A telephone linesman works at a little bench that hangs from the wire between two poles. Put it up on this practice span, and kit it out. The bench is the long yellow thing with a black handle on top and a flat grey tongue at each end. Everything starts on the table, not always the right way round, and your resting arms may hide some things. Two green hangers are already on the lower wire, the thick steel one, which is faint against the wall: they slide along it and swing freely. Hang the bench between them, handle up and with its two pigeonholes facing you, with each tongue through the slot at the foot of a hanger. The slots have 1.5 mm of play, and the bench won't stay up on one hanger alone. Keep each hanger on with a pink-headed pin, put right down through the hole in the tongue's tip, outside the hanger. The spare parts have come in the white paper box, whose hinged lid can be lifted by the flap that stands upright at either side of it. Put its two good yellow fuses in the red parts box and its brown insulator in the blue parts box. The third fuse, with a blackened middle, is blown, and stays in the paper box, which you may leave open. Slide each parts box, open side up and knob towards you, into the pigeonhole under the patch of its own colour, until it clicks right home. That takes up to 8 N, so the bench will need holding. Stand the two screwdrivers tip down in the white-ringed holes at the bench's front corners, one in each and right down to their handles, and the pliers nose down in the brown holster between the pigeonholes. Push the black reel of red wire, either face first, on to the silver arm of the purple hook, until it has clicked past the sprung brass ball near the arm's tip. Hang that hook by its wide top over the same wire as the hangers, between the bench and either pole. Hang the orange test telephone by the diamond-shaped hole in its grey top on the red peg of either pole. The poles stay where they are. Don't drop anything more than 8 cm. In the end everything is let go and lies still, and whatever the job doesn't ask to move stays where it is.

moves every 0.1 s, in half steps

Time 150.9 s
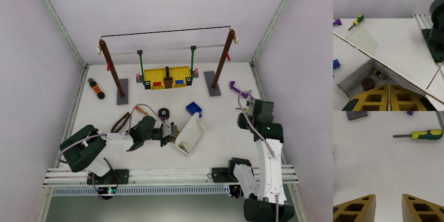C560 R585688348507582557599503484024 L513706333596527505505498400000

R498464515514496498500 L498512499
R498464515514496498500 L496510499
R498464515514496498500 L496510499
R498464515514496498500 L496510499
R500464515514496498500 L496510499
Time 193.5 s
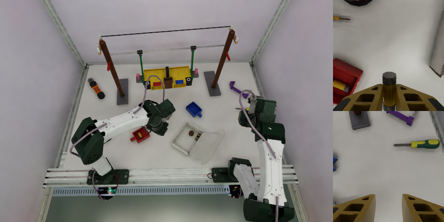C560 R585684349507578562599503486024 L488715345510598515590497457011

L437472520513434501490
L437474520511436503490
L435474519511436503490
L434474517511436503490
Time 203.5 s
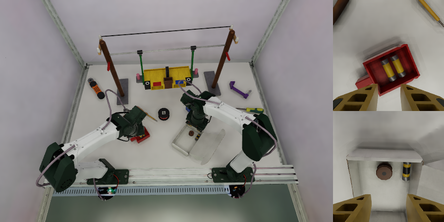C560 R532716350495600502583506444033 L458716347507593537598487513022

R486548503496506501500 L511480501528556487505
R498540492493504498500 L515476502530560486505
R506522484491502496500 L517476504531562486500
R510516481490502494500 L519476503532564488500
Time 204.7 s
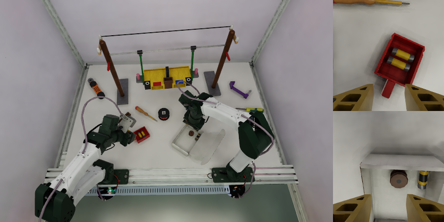C560 R529719353491599505582510443033 L451717342542579545582489443031

R516516475488502493500 L524484480528574487500
R516516473487502491500 L523490478526574487500
R516516475488500493500 L524496480520560489500
R516514475490500492500 L525500483516546490500
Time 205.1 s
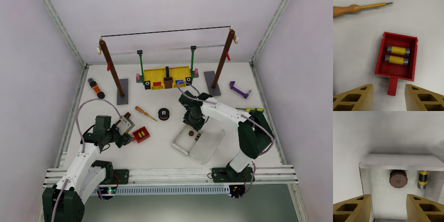C560 R529720353492600505581510443033 L450718340553575540566493425031

R517514477490500492500 L525502485512534491500
R515512478490500492500 L521500493512526491500
R515512480490500492500 L518496499514520490500
R515512480490500492500 L516494504514518490500
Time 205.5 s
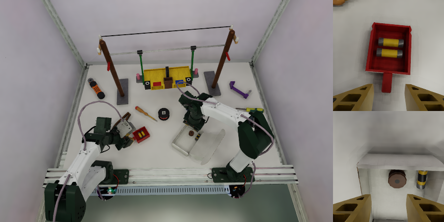C560 R529720353492600504581509443033 L450722338555576535561492421031

R515512480490500492500 L516492506516516490500
R515512478490500492500 L517486508516516490500
R513512478490500492500 L518482508514514490500
R513510480490500494500 L521478509514514488500
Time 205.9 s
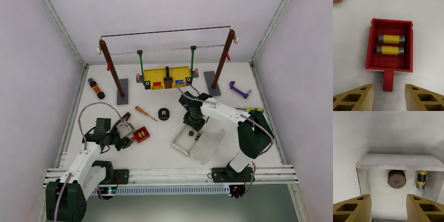C560 R529720352492600504582509443033 L450724338555576534560493420031

R513510480490500494500 L520478507514512488500
R513508480490500494500 L520476507514512488500
R514508482492502494500 L520476507512512489500
R516508481492502494500 L520476507512512489500
R516508481492500494500 L520476507512512489500
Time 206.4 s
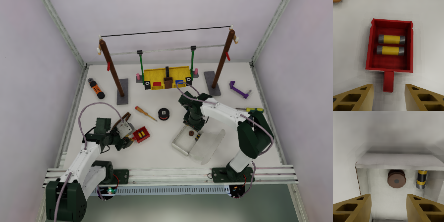C560 R529721352492600504581508443033 L450724338555576534559494420031

R514508482492500494500 L520476507512512489500
R514506482492500494500 L520476507514512488500
R514506482492500494500 L520476507514512488500
R512506482492500494500 L520476507514512488500
R512506482492500494500 L520476505512512489500
R512506482492500494500 L520476505512512489500
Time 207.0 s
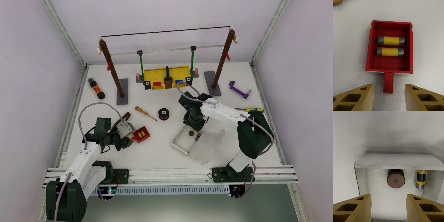C560 R529721352492600504581508443033 L450723338555576534559494419031

R512506482492500494500 L518478506512510489500
R512506482492500494500 L518480506510508491500
R512506482492500494500 L516480506510508491500
R513506484493502496500 L516480504510508491500
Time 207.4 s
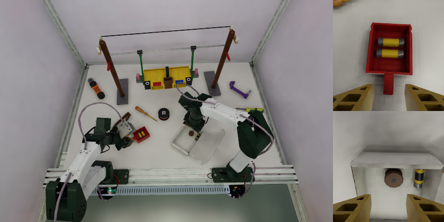C560 R530721351493600502582507443033 L450723339556575535558494419031

R510504489495502497500 L513482503508508492500
R507502494 L515482502508508492500
R503500497 L515482502508508492500
L515482502508508492500
L515482502508508492500
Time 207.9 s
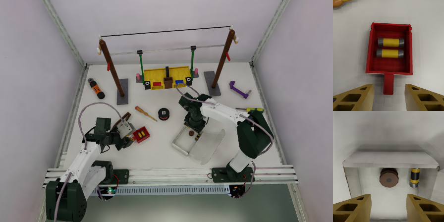C560 R530722350495600501582505442033 L450723339556575535558494419031

L515482502508508492500
L513482503508508492500
L511486503507506494500
L507492502503504497500
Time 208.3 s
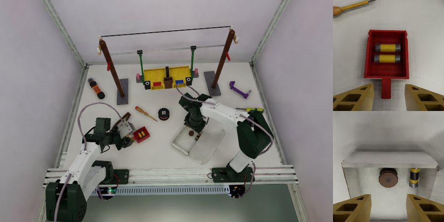C560 R531722350495600501581505442033 L452721339559572535556495417031

L505494503
L503494503
L503494503
R496520499500500500507 L501494504
R491538498500500500507 L501494504
R490538501 L503494503
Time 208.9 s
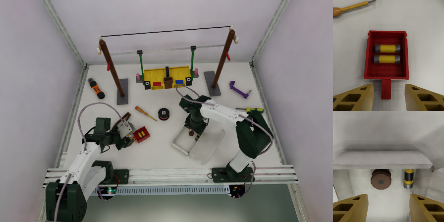C560 R532725348497600498581501442040 L452721339560572535555495417031

R482538511 L503494503
R480534518508500506500 L503496503
R480534518508500506500 L501494504
R480526518508498506500 L501496504
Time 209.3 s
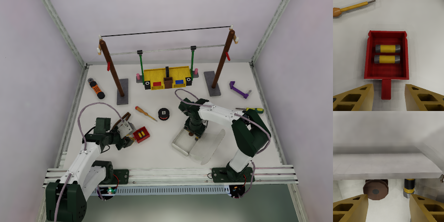C560 R532730347498600497581500442040 L452721339560572535555495417031

R480522520508498506500 L501496504
R480520520508498506500 L502496501
R482522517506498507500 L502496501
R485526514505498505500 L503496503
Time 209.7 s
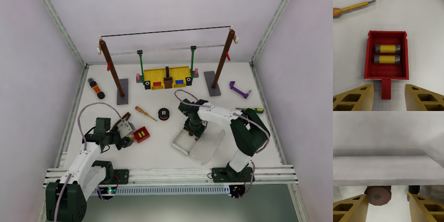C560 R531731347497600497581501442040 L452721339560572535555495417031

R485530514505498505500 L503496503
R487532514505498505500 L503496503
R487532514505498505500 L500496502
R486532512505498505500 L500496502
R487532514505498503500 L500496502
R487532514 L502496501
R487532514 L502496501
R486532512 L502496501
R486532512 L502496501
R486532512 L502496501
R487532514 L500496502
R486532512 L500496502
R486532512 L500496502
R486532512 L500496502
R486532512 L500496502
R487532514 L500496502
R486532512 L500496502
R486532512 L500496502
R487532514 L500496502
R487532514 L500496502
R486532512 L500496502
R486532512 L500496502
R486532512 L500496502
R486532512 L500496502
R487532514 L500496502
R486532512 L500496502
R486532512 L500496502
R486532512 L500496502
R486532512 L500496502
R486532512 L500496502
R486532512 L500496502
R486532512 L499496502
R486532512 L499496502
R486532512 L500498502
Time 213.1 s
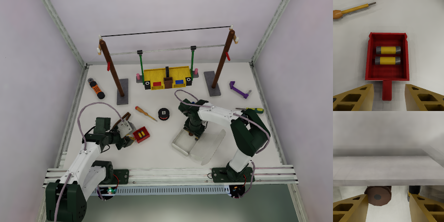C560 R531731347497600498581501442040 L452721339560572535555495417031

R486532512
R486532512
R486532512
R486532512
R486532512
R486532512
R486532512
R486532512
R486532512
R486532512
R486532512
R486532512
R486532512
R486532512
R486532512
R486532512
R486532512
R486532512
R477502524508500508500
R466470538514500513500
R479446522508498508500
R490424509502498501500
R498434500
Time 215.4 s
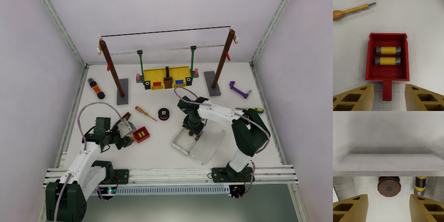C560 R529726349495600499581503442040 L452721339560572535555495417031

R503452495
R501470498
R497476503
R492478508508498506500
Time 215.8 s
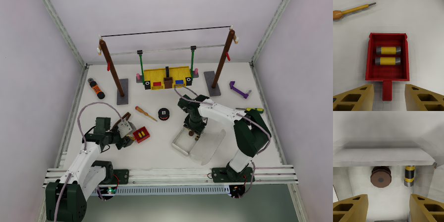C560 R531724348498600496581499442040 L452721339560572535555495417031

R490480511508500506500
R488482511508498506500
R490484511505498505500
R490486511505498505500
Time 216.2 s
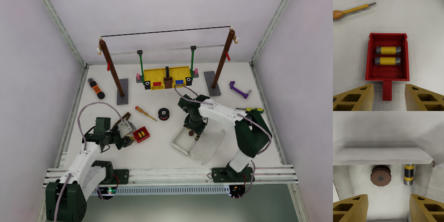C560 R531723348498600496581500442040 L452721339560572535555495417031

R488486511506498507500
R488486511508498506500
R488486511508498506500
R489486513508498506500
R488486511508498506500
R488486511508498506500
R488486511508498506500
R488486511508500506500
R488486511508500506500
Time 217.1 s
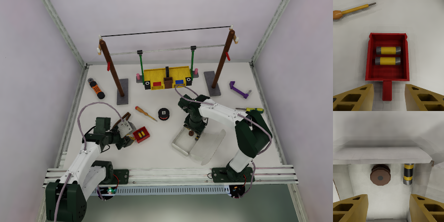C560 R531723347497600497581500442040 L452721339560572535555495417031

R488488511505500505500
R488490511505500505500
R488490511505500505500
R488490511505500505500
R488492511505500505500
R488490511505500505500
R490492511505500505500
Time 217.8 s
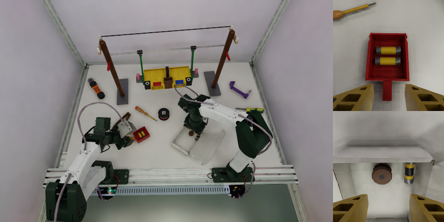C560 R531722348497600497581501442040 L452721339560572535555495417031

R490492511505500505500
R492492510
R496520507502500501500
R497540505500500500500
R499556502498500499500
R500566502495500497500
R499558504
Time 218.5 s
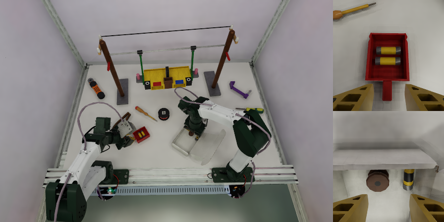C560 R532727347499600495581499442040 L452721339560572535555495417031

R498552507
R496546507
R496546507
R496542507502500501500
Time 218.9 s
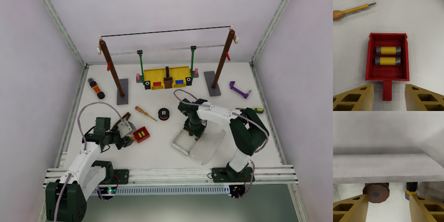C560 R531731347498600496581499442040 L452721339560572535555495417031

R493536512505500503500
R489534515505500505500
R486534518508500506500
R485534520508500508500
R485534520508500506500
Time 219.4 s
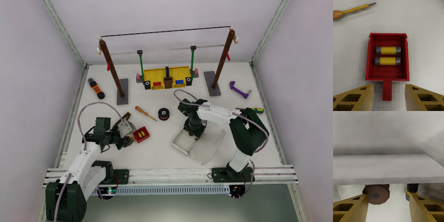C560 R531731347498600496581499442040 L452721339560572535555495417031

R485534520508500506500
R485534520508500506500
R485534520508500506500
R485534520508500506500
R485534520508500506500
R485534520508500506500
R485534520508500506500
R485534520508500506500
R485534520508500506500
R485534520508500506500
R485534520508500506500
R485534520508500506500
R485534520508500506500
R485534520508500506500
R485534520508500506500
R485534520508500506500
R485534520508500506500
R485534520508500506500
R485534520508500506500
R485534520508500506500
R485534520508500506500
R485534520508500506500
R485534520508500506500
R485534520508500506500
R485534520508500506500
R485534520508500506500
R485534520508500506500
R485534520508500506500
R485534520508500506500
R485534520508500506500
R485534520508500506500
R485534520508500506500
R472504534516500513500
R459474550521500519500
R473448534513500511500
R493426512505500503500
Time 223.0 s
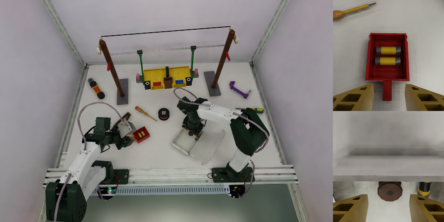C560 R528728351494600501581505442040 L452721339560572535555495417031

R505438497
R515466486495500495500
R515492486494500493500
R509498494
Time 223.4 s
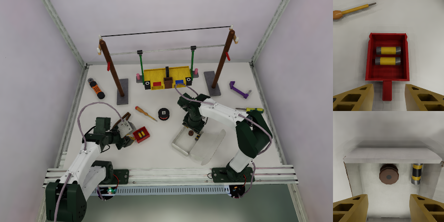C560 R529722349495600499581504442040 L452721339560572535555495417031

hold
R499498504
R499498504
R498498507
R498498507
R498498507
R498498507
R498498507
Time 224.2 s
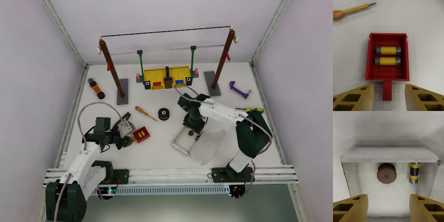C560 R529721349495600499581503442040 L452721339560572535555495417031

R499500504
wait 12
R502528500498500499500
R504548499497500497500
R505562497495500495500
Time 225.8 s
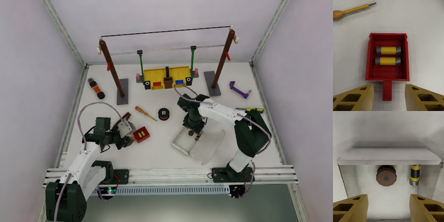C560 R530723349496600498581502442040 L452721339560572535555495417031

R504560499
R499546504
R496538507
R494534508
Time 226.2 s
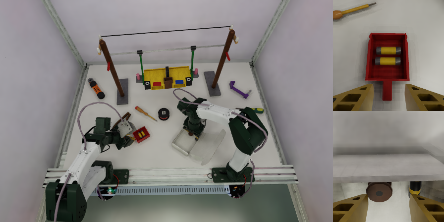C560 R531730348498600496581499442040 L452721339560572535555495417031

R496532507
R497532505
R499532502
R497532505503500503500
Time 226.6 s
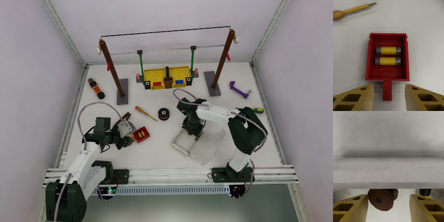C560 R529732350495600498581503442040 L452721339560572535555495417031

R499530504502500501500
R500526502502500501500
R497518505
R496512507
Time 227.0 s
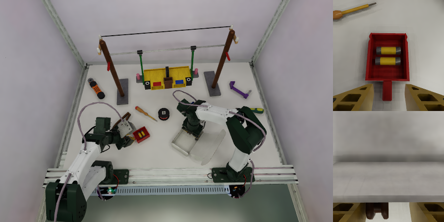C560 R529734349495600498581503442040 L452721339560572535555495417031

R498510507
R499510504
R500510502
R500510502
R500510502
R500510502
R500510502
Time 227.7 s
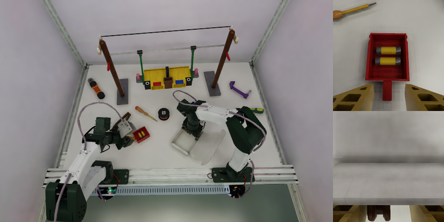C560 R529735350495600499581503442040 L452721339560572535555495417031

R499508504
R497504505
R499502502
hold
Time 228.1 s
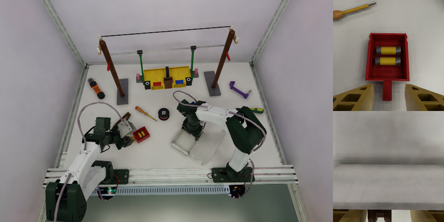C560 R529735350494600500581504442040 L452721339560572535555495417032

hold
hold
R500502502500500500460
R500502502500500500460
R500502500500498498483
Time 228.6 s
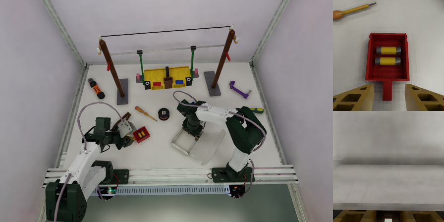C560 R529735350494600500581505442017 L452721339560572535555495417032

R500502500500498498484
R502500500500500498484
R502500501500500500484
R499450504502500501490
R498402507505500505490
R497366505505500505490
R503346503507500504490
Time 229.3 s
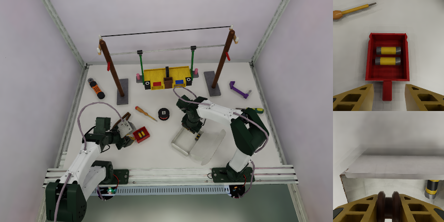C560 R526725352491600503581509442017 L452721339560572535555495417032

R518384506500502498490
R533428508489504490490
R539466533486508487490
R539482556489512488490
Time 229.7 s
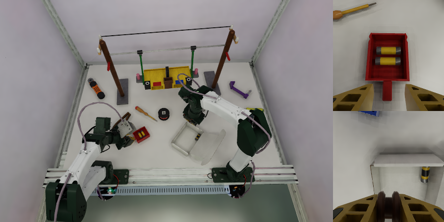C560 R528714358492600503578508438017 L452721339560572535555495417032

R528492546492508492490
R525490551495508495490
R523488558495510497490
R523488575498514499490
